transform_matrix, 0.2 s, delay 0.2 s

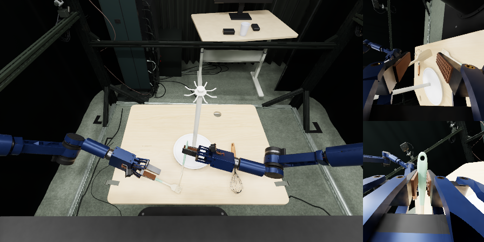R 367 -17 207, 28 96 3, 81 -22 -54, 14. L 295 108 141, -25 -88 -40, -2 42 -91, 50. Base. Camera 24 1 803, 64 0 -77, 0 -100 -1
right matrix: 0.512 0.811 0.283 0.367 -0.177 -0.223 0.959 -0.017 0.841 -0.541 0.029 0.207; gripper: 0.014
left matrix: -0.968 -0.024 -0.249 0.295 0.217 0.421 -0.881 0.108 0.126 -0.907 -0.402 0.141; gripper: 0.050
base: 0.000 0.000 0.000

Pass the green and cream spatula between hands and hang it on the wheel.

right matrix: 0.435 0.848 0.303 0.374 -0.145 -0.266 0.953 -0.031 0.889 -0.459 0.007 0.210; gripper: 0.000
left matrix: -0.969 -0.050 -0.243 0.298 0.185 0.506 -0.843 0.108 0.165 -0.861 -0.481 0.134
